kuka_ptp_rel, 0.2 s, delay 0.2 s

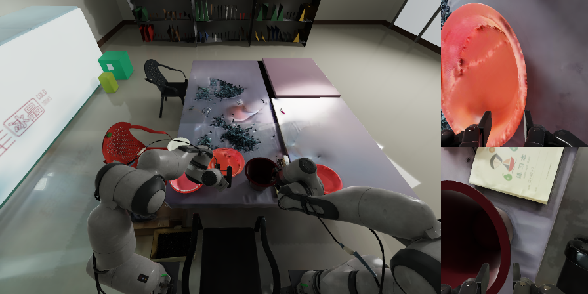R joints 21 -14 -3 -154 -3 160 95, 455 -223 194, 32 11 -94, -90 -29 -33, 30. L joints -17 20 -11 -126 94 168 -21, 553 95 101, 57 -9 -81, -82 2 -58, 40. Camera -73 58 1096, 65 3 -76, 4 -100 0

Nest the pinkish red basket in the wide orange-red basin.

L: PTP_REL {A1 2.30, A2 -7.11, A3 -0.94, A4 -8.39, A5 -16.48, A6 -1.38, A7 10.94}
L: GRIP(40.4)
